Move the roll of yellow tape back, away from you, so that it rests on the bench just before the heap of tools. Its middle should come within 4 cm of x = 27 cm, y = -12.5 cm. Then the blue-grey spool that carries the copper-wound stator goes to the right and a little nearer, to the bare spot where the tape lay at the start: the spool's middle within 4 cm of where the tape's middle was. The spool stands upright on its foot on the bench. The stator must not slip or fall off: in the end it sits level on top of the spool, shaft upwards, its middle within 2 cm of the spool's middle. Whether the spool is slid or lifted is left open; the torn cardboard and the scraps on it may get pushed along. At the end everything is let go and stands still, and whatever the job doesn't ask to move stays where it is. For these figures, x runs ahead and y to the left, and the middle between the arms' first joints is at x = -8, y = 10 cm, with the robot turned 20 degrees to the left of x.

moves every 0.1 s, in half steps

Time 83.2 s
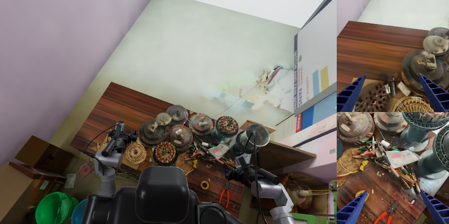C564 R597765287480583552595502532104e605677193 L442765345515559580598502481103e427760239

R501506496e500502498
R503520483498500498500e496510493
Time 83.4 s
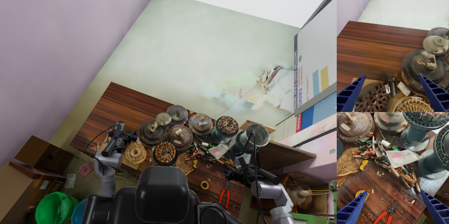C564 R597766286480583551594502533104e605677193 L442765345515559580598502481103e427760239

R505540466495500495500e494520483
R499558453493500495500e491532475
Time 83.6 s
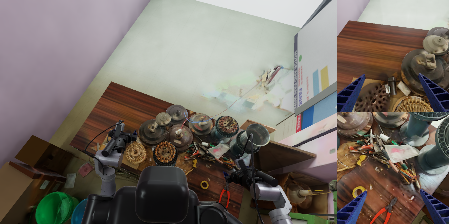C564 R598771282483585550594500533104e604680191 L442765345515559580598502481103e427760239

R488572443491498496500e486540472
R475580438491496496500e483548469
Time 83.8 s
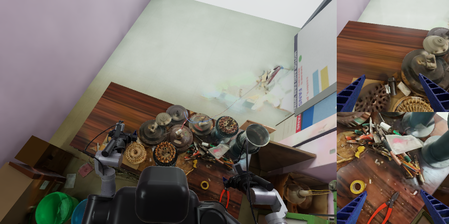C564 R598777278484586548594499533104e604683189 L442765345515559580598502481103e427760239

R459584439493494497500e479554468
R442582445496492501500e478558470
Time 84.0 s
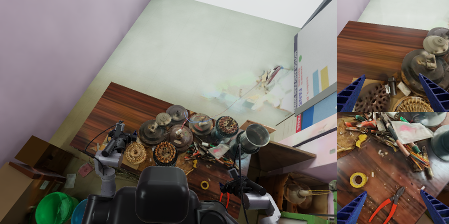C564 R593788270485588544593498536104e601689184 L442765345515559580598502481103e427760239

R428576456496490503500e476560474
R416568466498488502500e475562479
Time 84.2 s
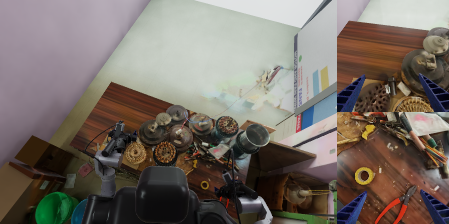C564 R586795265483589543592498540104e598695182 L442765345515559580598502481103e427760239

R410558478501488504500e476560482
R409546486503488505500e477552486
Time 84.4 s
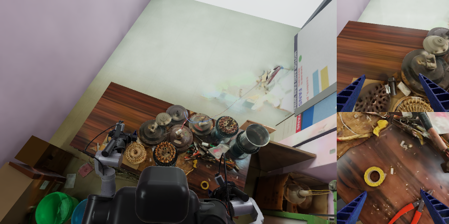C564 R578801263480588543590498544104e596701180 L442765345515559580598502481103e427760239

R421532494505488505500e480544492
R436520499503492505500e485534495
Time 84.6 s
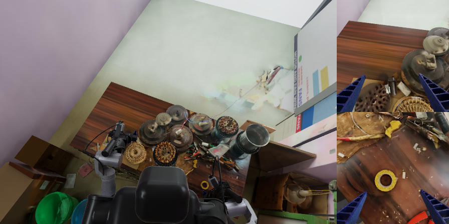C564 R571804263478587543588499548104e594705179 L442765345515559580598502481103e427760239

R460512502503494504500e491522498
R482504502e496510499
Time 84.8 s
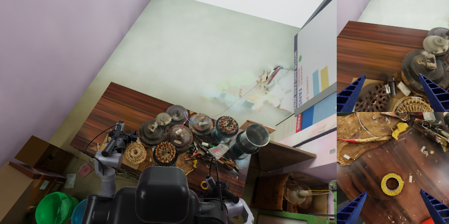C564 R567805263476587543587500549104e593707179 L442765345515559580598502481103e427760239

R496500501
hold
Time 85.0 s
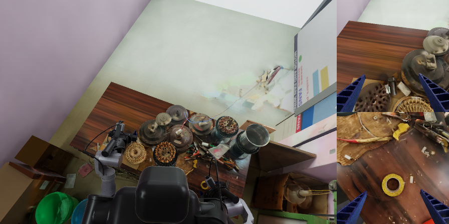C564 R567805263476587543587500549104e593707179 L442765345515559580598502481103e427760239

hold
hold
R498508502500500500470
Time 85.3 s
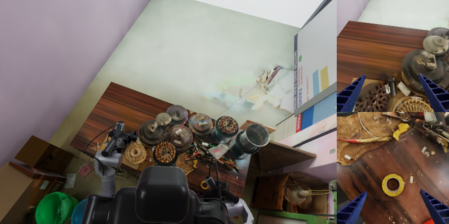C564 R567805263476587543587500549098e593707179 L442765345515559580598502481103e427760239

R498516502500502500470
R498520502500500500482
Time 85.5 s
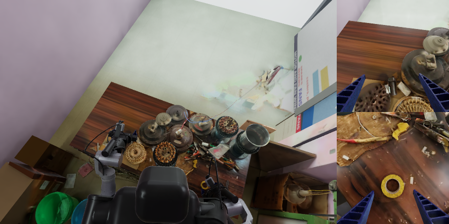C564 R567807263476587544587500549076e593709179 L442765345515559580598502481103e427760239

R498518500
R498516502
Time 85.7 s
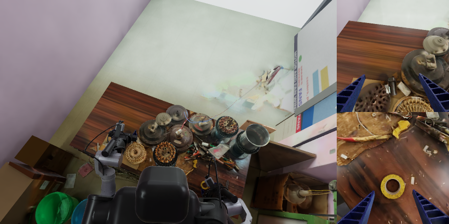C564 R567808263476587544587500549074e592710179 L442765345515559580598502481103e427760239

R498514502
R498512502
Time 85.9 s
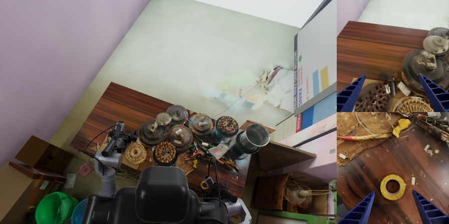C564 R567810263476587543587500549074e592711180 L442765345515559580598502481103e427760239

R496510503
R496508503
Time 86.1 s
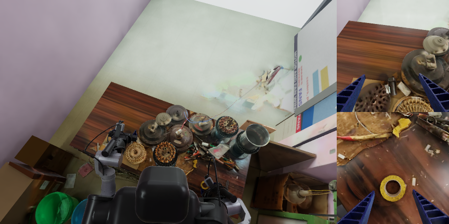C564 R566810264476587544587500549074e592712180 L442765345515559580598502481103e427760239

R496508503
R498510502
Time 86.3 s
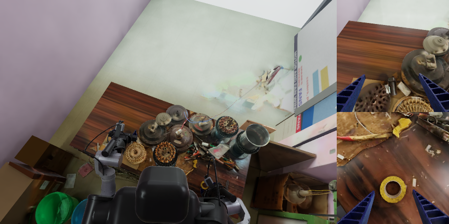C564 R566811264476587544587500549074e592713180 L442765345515559580598502481103e427760239

R496508503
R498508502
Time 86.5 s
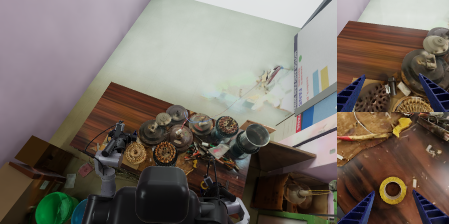C564 R566812264476587544587499549074e592714180 L442765345515559580598502481103e427760239

R498508502
R498506502
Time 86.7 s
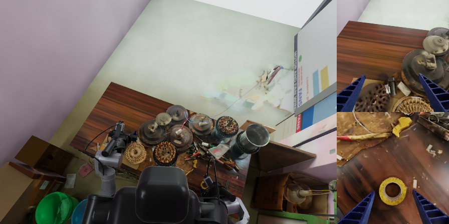C564 R566813265476587544587500549074e592715181 L442765345515559580598502481103e427760239

R496506501
R498506500
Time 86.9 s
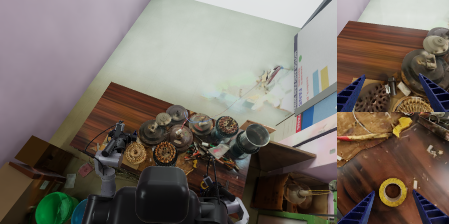C564 R566813265476587544587499549074e591715181 L442765345515559580598502481103e427760239

R498506500
R498506502
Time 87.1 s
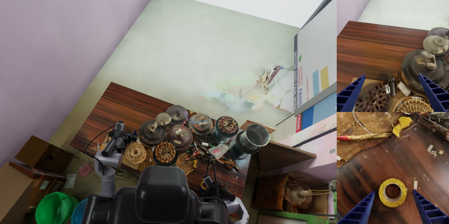C564 R566813265476587544587500549074e591716181 L442765345515559580598502481103e427760239

R498506500
R498506500
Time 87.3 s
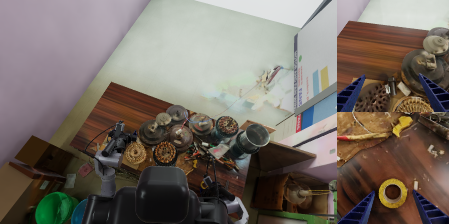C564 R566814265476587544587500549074e591716181 L442765345515559580598502481103e427760239

R498506502
R498506502
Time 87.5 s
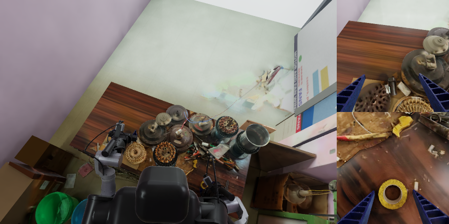C564 R566814266476587544587500549074e591717181 L442765345515559580598502481103e427760239

R498506500
R498504500
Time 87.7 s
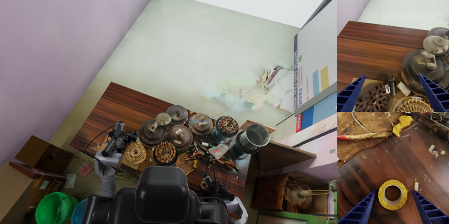C564 R565815266476587544587500549074e591717181 L442765345515559580598502481103e427760239

hold
hold
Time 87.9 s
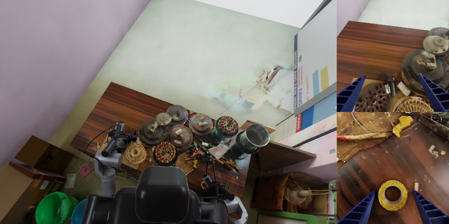C564 R565815266476587544587500549074e591717182 L442765345515559580598502481103e427760239

hold
hold
R498500498500500500460
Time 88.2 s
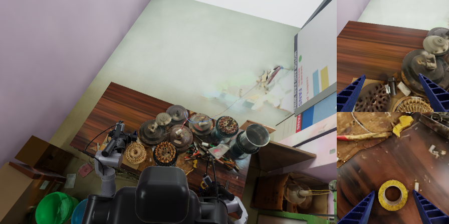C564 R565815266476587544587499549067e591717182 L442765345515559580598502481103e427760239

R498500498500500500460
R500500498500500500460
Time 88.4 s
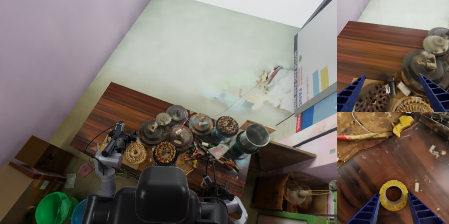C564 R565815266476587544587499549051e591717181 L442765345515559580598502481103e427760239

R500500500500500500460
R500500500500500500460
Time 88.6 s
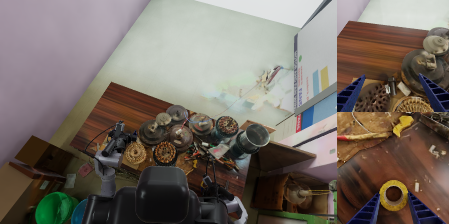C564 R565815266476587544587499549051e591717181 L442765345515559580598502481103e427760239

R500500500500500500460
R500488500
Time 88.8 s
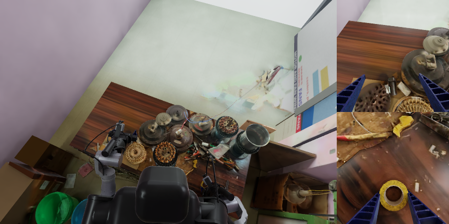C564 R565815266476587544587500549051e591717181 L442765345515559580598502481103e427760239

R500476500
R503470504
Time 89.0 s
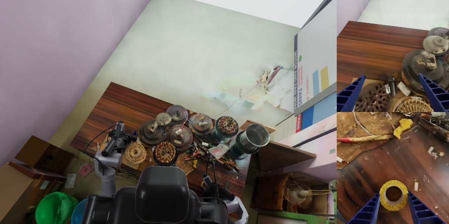C564 R565812266476587544587500549051e591716181 L442765345515559580598502481103e427760239

R503476504
R506476507500502500490
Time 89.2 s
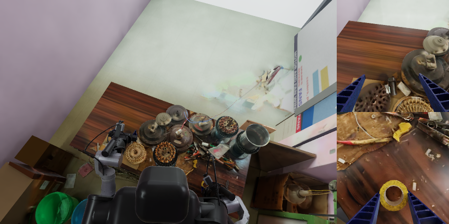C564 R565810266476587544587500549051e592714181 L442765345515559580598502481103e427760239

R506474509
R506472511500504500490
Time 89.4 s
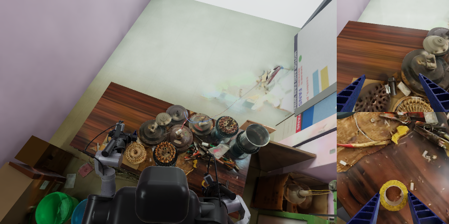C564 R566807267476587544588500548051e593713181 L442765345515559580598502481103e427760239

R506478509
R509484514500506500490
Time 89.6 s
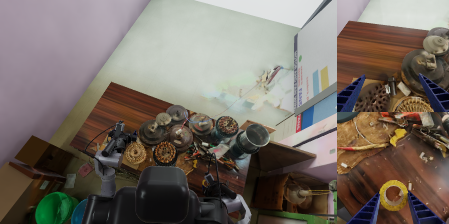C564 R566805268477587544589501546051e593713181 L442765345515559580598502481103e427760239

R515488522500508498490
R514486530502510500490
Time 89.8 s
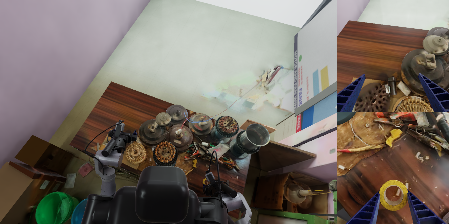C564 R568804269478587544590501543051e593714182 L442765345515559580598502481103e427760239

R511488524504508499490
R511494524502508500490
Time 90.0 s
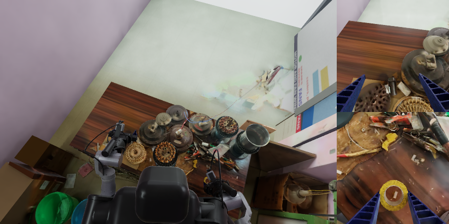C564 R568803271480587545591500541051e593715182 L442765345515559580598502481103e427760239

R514496528500510500490
R519496531502510500490
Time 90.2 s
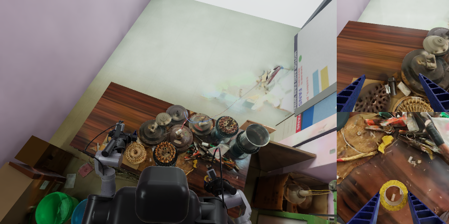C564 R570803274481587546593501538051e593717184 L442765345515559580598502481103e427760239

R515498525502508500490
R515500523502510498490
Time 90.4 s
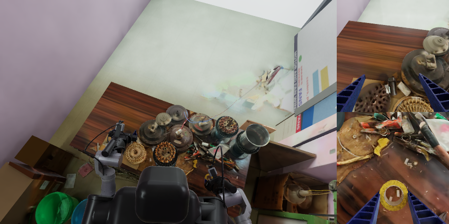C564 R571803276483587546594500535051e593719185 L442765345515559580598502481103e427760239

R516498527502512498490
R514498530500512500490
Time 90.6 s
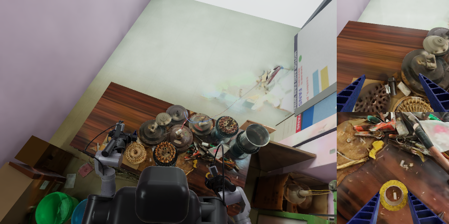C564 R573803278485587547595500530051e593721186 L442765345515559580598502481103e427760239

R513498524500508500490
R515498525502508500490
